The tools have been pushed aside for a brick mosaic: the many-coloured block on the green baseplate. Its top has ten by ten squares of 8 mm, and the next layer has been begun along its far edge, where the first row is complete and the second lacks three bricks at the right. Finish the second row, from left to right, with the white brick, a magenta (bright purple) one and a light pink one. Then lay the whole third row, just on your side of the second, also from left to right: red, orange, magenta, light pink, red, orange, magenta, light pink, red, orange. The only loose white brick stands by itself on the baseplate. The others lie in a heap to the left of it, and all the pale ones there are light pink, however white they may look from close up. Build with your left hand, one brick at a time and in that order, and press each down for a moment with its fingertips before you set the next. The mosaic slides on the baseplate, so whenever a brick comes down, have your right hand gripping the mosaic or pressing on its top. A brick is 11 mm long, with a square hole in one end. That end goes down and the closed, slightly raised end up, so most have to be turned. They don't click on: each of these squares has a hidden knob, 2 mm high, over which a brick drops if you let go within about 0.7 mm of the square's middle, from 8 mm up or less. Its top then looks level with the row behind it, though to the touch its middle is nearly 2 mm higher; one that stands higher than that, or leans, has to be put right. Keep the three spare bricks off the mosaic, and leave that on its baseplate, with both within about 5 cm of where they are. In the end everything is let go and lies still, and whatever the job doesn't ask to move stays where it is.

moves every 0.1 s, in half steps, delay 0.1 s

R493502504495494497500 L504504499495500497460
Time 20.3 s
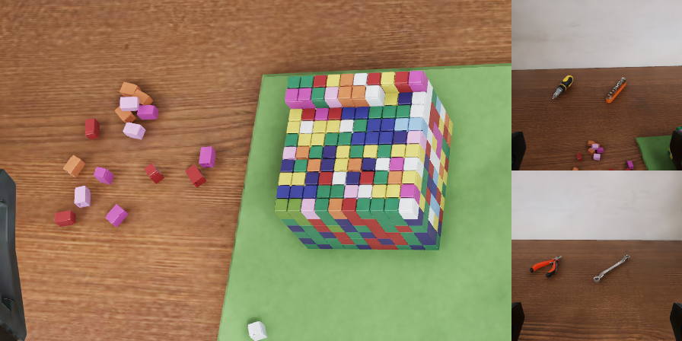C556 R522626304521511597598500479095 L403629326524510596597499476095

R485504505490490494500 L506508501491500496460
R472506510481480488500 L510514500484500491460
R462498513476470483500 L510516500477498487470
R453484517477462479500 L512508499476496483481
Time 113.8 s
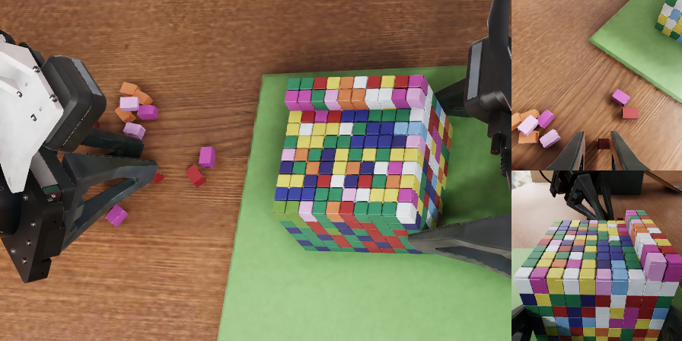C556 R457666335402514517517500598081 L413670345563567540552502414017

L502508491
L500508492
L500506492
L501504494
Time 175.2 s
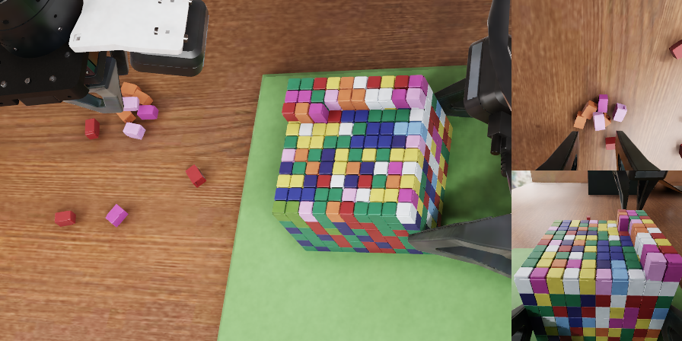C556 R457666335402514517517500598081 L408667357499600502491502400024

L498520498498490498500
L497518497498492498500
L498516498498494498500
L498512498498494498500
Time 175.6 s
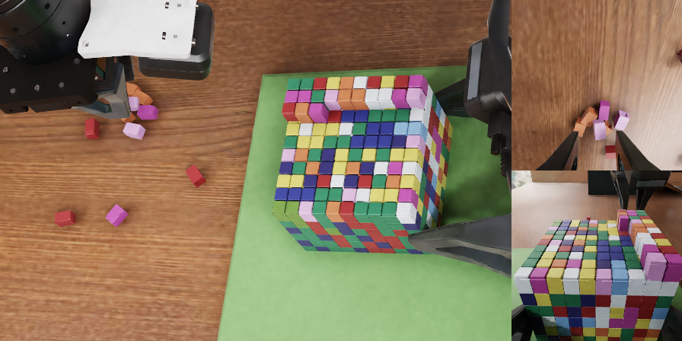C556 R457666335402514517517500598081 L408669357499600502492502400024

L498512498498494498500
L498510498498494498500
L498508498498494498500
L498506498498494498500
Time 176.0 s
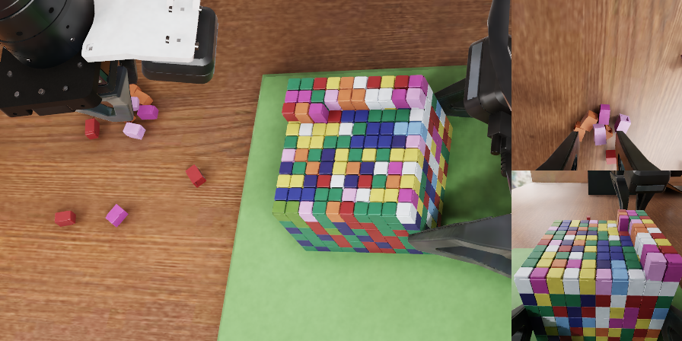C556 R457666335402514517517500598081 L408670357500600502492502400024

L498506498498494498500
L498504498498494498500
L498504498498494498500
hold
hold
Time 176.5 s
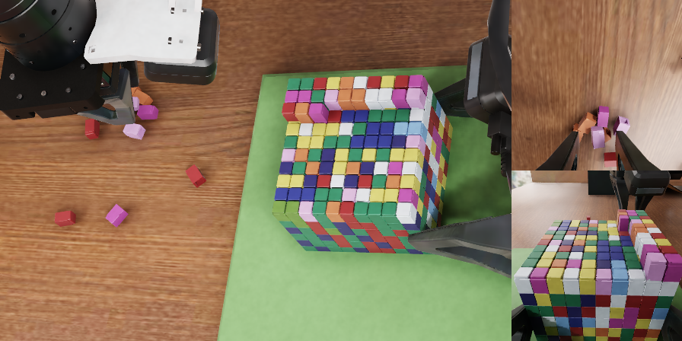C556 R457666335402514517517500598081 L408670357499600502494501400024

hold
hold
hold
hold
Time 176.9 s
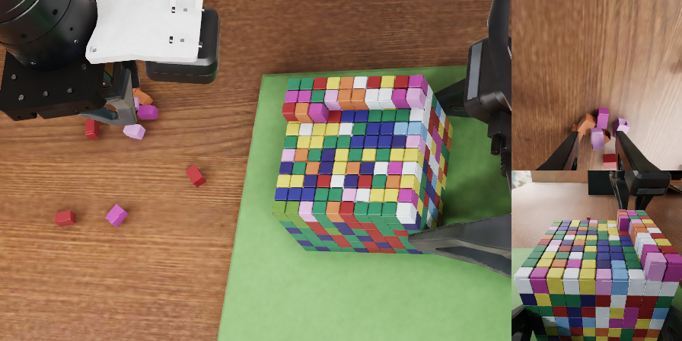C556 R457666335402514517517500598081 L408671357500600501495501400024

hold
hold
L500500500500500500482
L502500500500500500482
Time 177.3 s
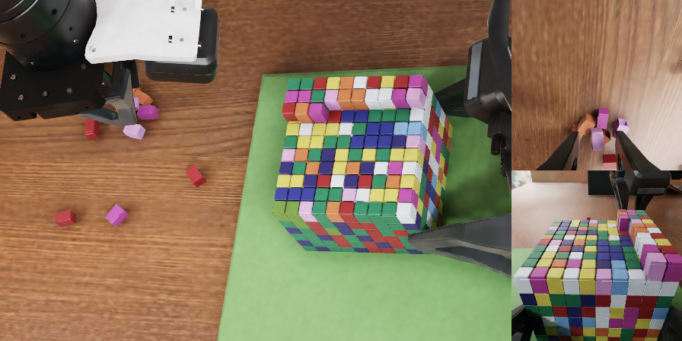C556 R457666335402514517517500598081 L408671357500600501495501400019

L502500500500500500493
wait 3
L501466506508500498500
L503432514516500497500
L503422514516500497500
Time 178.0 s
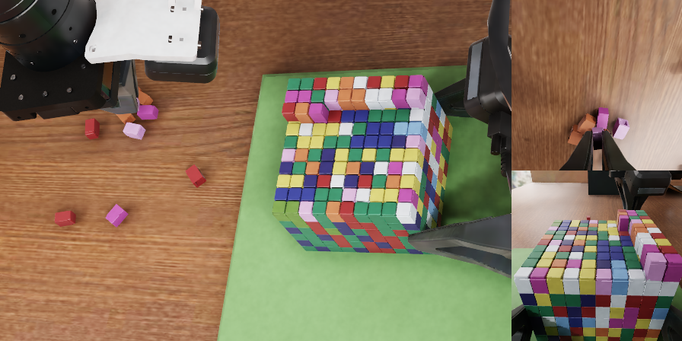C556 R457666335402514517517500598081 L408670356500600501495501400007

L504418518516500497500
L520458518508492498500
L533492519500488500500
L532504515498488500500
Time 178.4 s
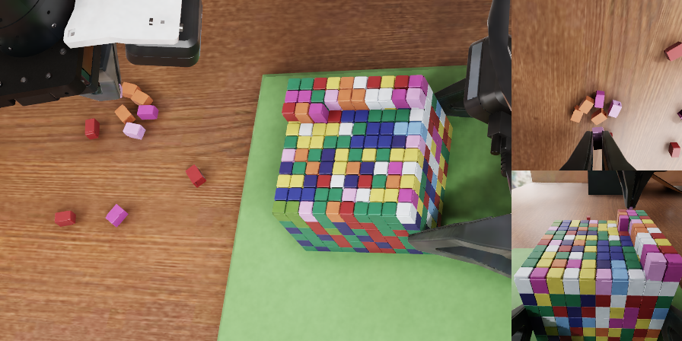C556 R457666335402514517517500598081 L408664357500600502498502400007

L538510516498484500500
L541504518502482500500
L538492524506484499500
L529488518506444499500
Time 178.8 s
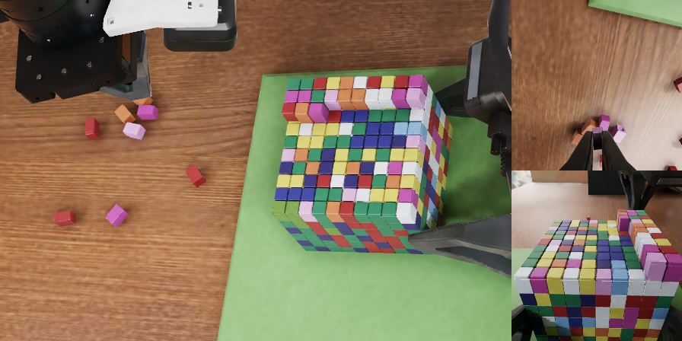C556 R457666335402514517517500598081 L413668358499600499507499400007

L518488516506404499500
L513488513503372497500
L513488511503356497500
L511488512503348497500
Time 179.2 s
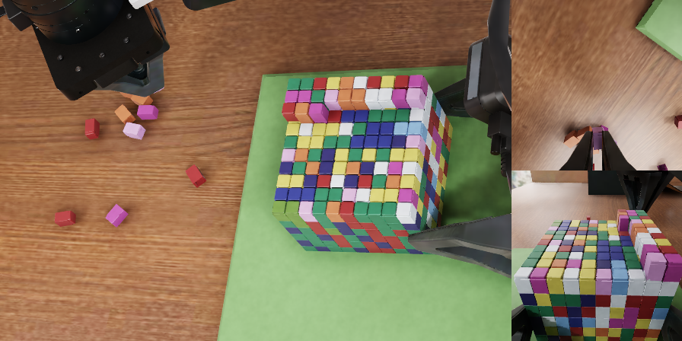C556 R457666335402514517517500598081 L414668358499600499548500412007

L511488512502344498500
L511496512503386497500
L513504513504430499500
L511510512504466499500
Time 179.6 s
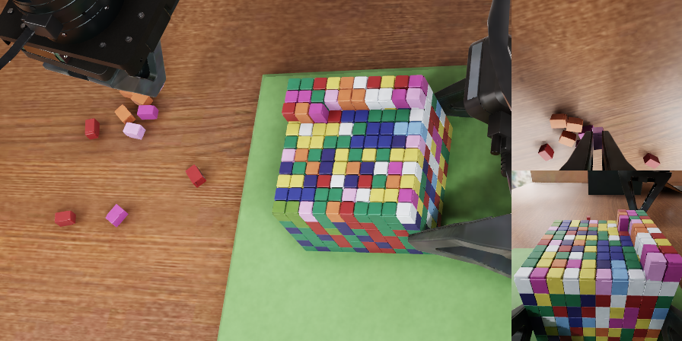C556 R457666335402514517517500598081 L415668358500600498593500464007

L510512510504484501500
L510512508504494501500
L509514504
L506514501
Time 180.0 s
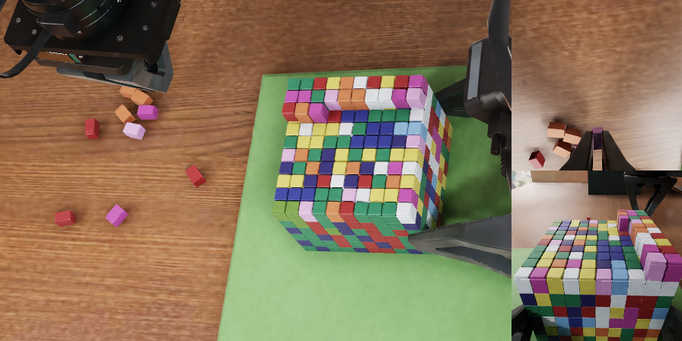C556 R457666335402514517517500598081 L415670359500600500596500471007

L505514497
L505510497
L505508497
L505506497
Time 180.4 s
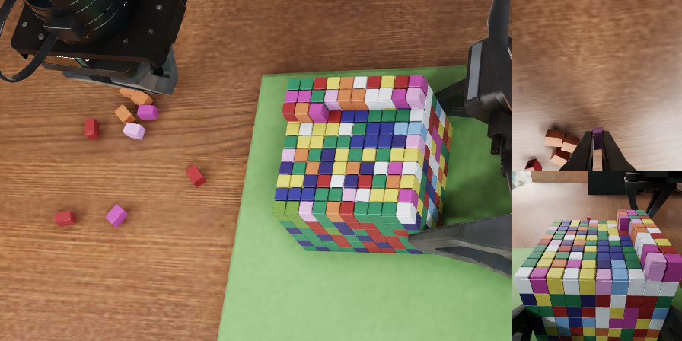C556 R457666335402514517517500598081 L416671360500600500596500472007

L505504497
L506504499
L506504499
L503504497
hold
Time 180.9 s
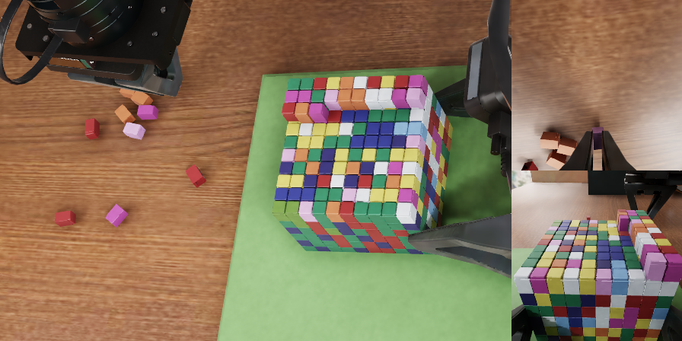C556 R457666335402514517517500598081 L416672359500600500596500471007

hold
hold
hold
L500498502500500500506
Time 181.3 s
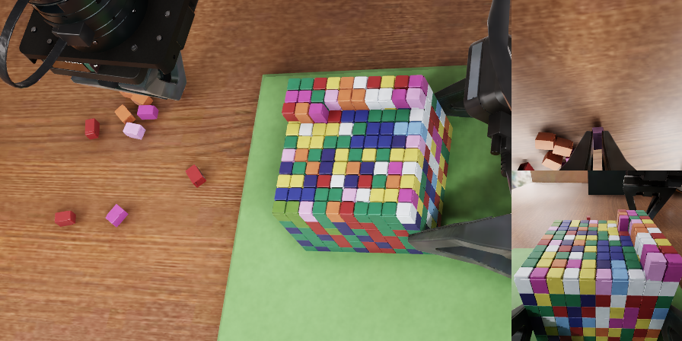C556 R457666335402514517517500598081 L417672359500600500596500471007

L500498502500500500506
hold
hold
hold
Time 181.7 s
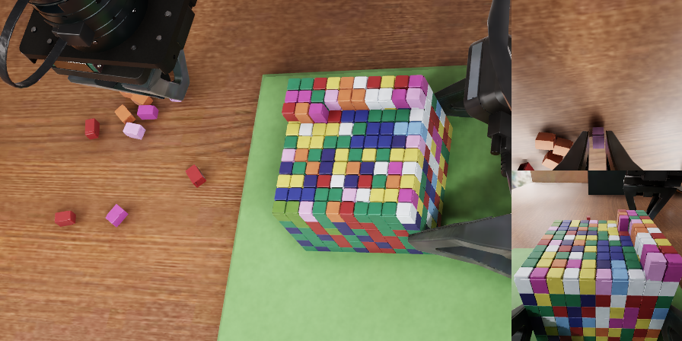C556 R457666335402514517517500598081 L417672359500600500596500471012

hold
L502462510508500498500
L506426517516500497500
L506418519517500494500
L507410523519500494500
L505438523508500498500
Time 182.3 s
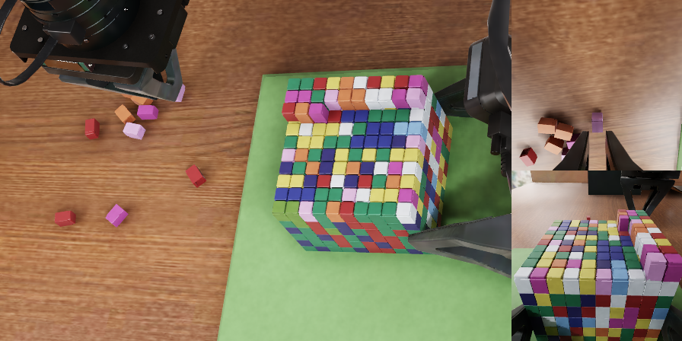C556 R457666335402514517517500598081 L416669358500600500596500471012

L504468518498498500500
L503490516494498501500
L502510510490498502500
L501514504489498505500
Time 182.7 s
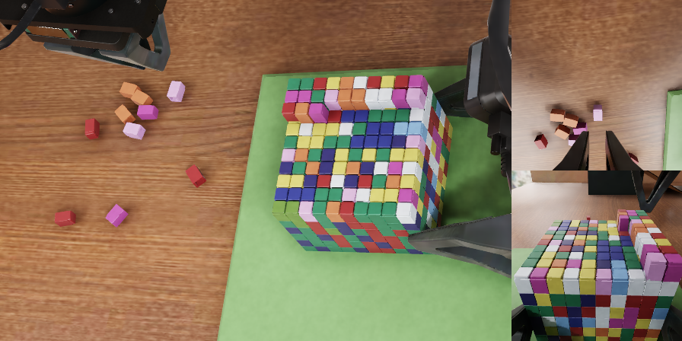C556 R457666335402514517517500598081 L417665359499600496596500471012

L504506507492498502500
L503500514484496503500
L500498516475494508500
L503498522473492508500
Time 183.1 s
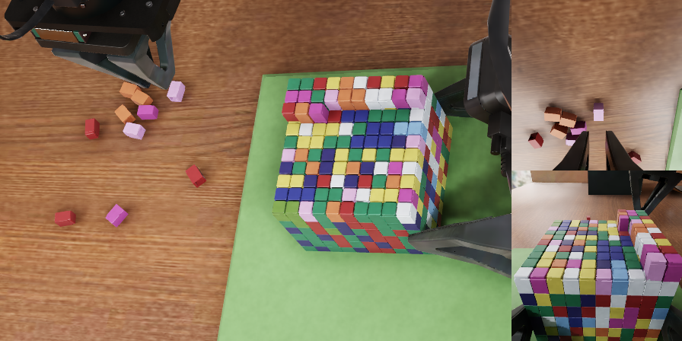C556 R457666335402514517517500598081 L416667358495599485596501472012

L505498523473492506500
L505494521486494501500
L507496521
L503492512
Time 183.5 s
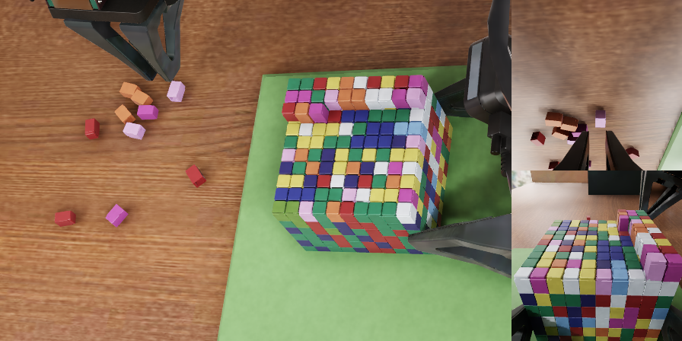C556 R457666335402514517517500598081 L417668360490595470596502474012

L502490510
L502490508
L503492505
L503494503
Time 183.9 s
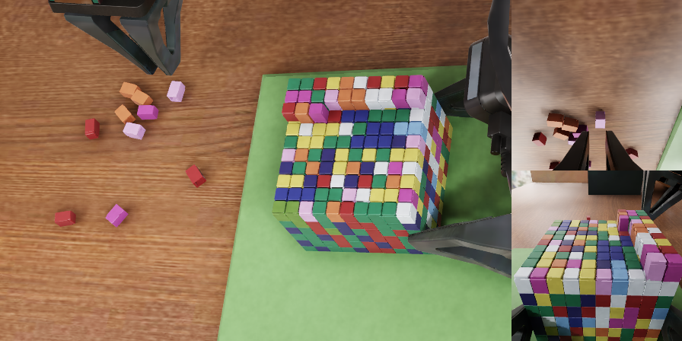C556 R457666335402514517517500598081 L417667361490595471596502474012

hold
hold
hold
hold
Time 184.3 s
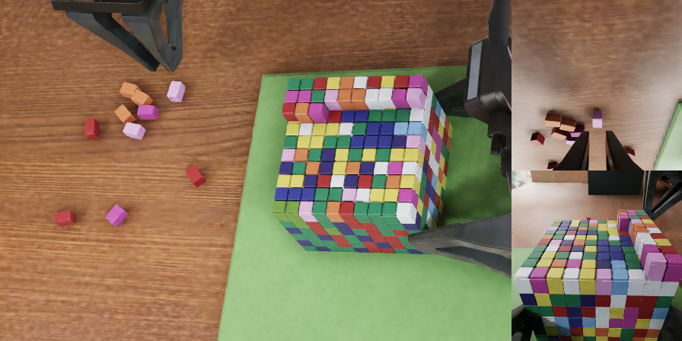C556 R457666335402514517517500598081 L417667361492595471597501474012

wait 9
L502506500500504500506
L506514499500506500506
L505514497500506500500
L505520497498506500500
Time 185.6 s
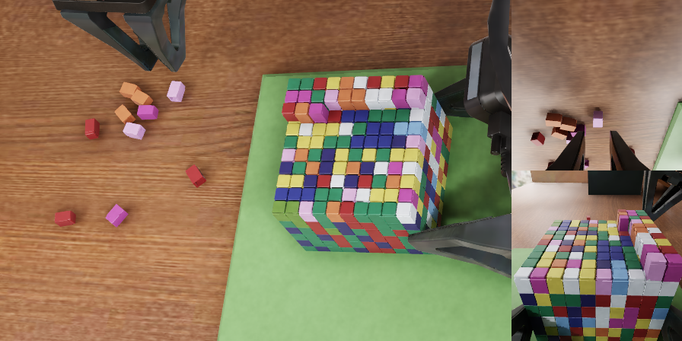C556 R457666335402514517517500598081 L417667361492595471597501475017

L505526495498506502500
L505528495497506503500
L504530491497506503500
L502532491494506501500
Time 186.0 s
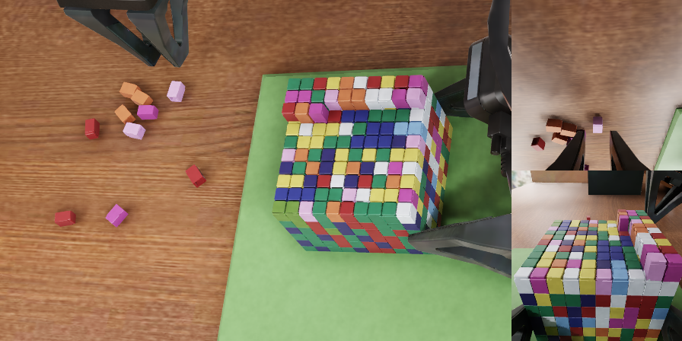C556 R457666335402514517517500598081 L418668362492596472597500475017

L502530489494506501500
L503530487494506501500
L504526489495506503500
L501524487495506503500
